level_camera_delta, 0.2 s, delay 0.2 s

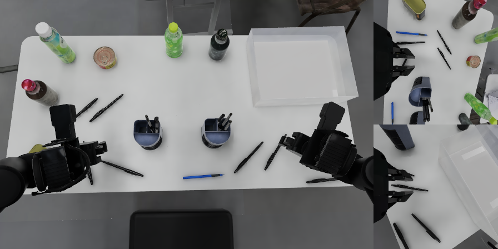R 343 769 110, -5 98 21, 90 14 -42, 29. L -235 720 93, 9 94 32, 98 -14 13, 21. Camera 847, 3 98 22, 100 -3 0

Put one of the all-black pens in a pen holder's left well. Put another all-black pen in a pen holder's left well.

R502500504481514496501 L459525493478491505501
